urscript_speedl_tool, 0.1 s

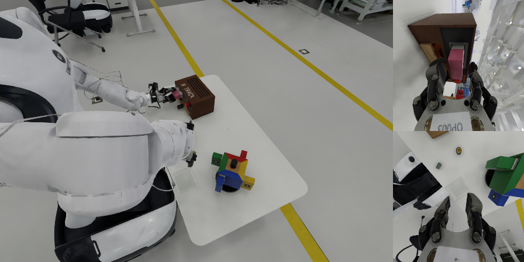R -46 678 390, 7 95 30, 98 0 -21, 38. L -137 767 900, 91 10 40, 9 -99 4, 51. Camera 865, 0 78 62, 100 0 0

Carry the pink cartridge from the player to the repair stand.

speedl(in_tool([0.000, 0.000, 0.000, 0.00, 0.00, 0.00]), a=5) # right
rq_move(175) # right
speedl(in_tool([-0.001, -0.001, 0.027, 0.00, 0.00, 0.00]), a=5) # left
rq_move(146) # left
